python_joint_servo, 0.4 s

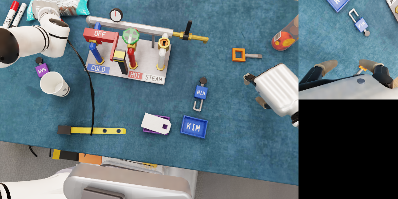R joints 21 -55 -2 -91 -109 72 -7, 322 -304 189, 15 14 -98, 71 67 20, 42, tips -3 66 126, -3 130 133, -9 86 77, -27 85 72, -46 91 69. L joints -80 -101 20 -40 -61 38 77, 509 374 25, -23 14 -96, 87 47 -14, 65, tips -2 55 136, -1 139 144, 10 86 85, 28 87 81, 46 93 78. Camera 127 -52 755, 22 4 -97, 15 -99 -1
right.servo_j([0.366, -0.961, -0.035, -1.597, -1.897, 1.251, -0.124])
right.gripper.move(0.042)
right.move_thumb(-0.003, 0.066, 0.126)
right.move_index(-0.003, 0.130, 0.133)
right.move_middle(-0.009, 0.086, 0.077)
right.move_ring(-0.027, 0.085, 0.072)
right.move_little(-0.046, 0.091, 0.069)
left.servo_j([-1.404, -1.761, 0.349, -0.692, -1.060, 0.665, 1.349])
left.gripper.move(0.065)
left.move_thumb(-0.002, 0.055, 0.136)
left.move_index(-0.001, 0.139, 0.144)
left.move_middle(0.010, 0.086, 0.085)
left.move_ring(0.028, 0.087, 0.081)
left.move_little(0.046, 0.093, 0.078)

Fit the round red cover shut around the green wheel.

right.gripper.move(0.065)
right.move_thumb(-0.003, 0.060, 0.127)
right.move_index(-0.003, 0.137, 0.134)
left.servo_j([-1.498, -1.521, 0.356, -1.112, -0.823, 0.701, 1.045])
left.gripper.move(0.020)
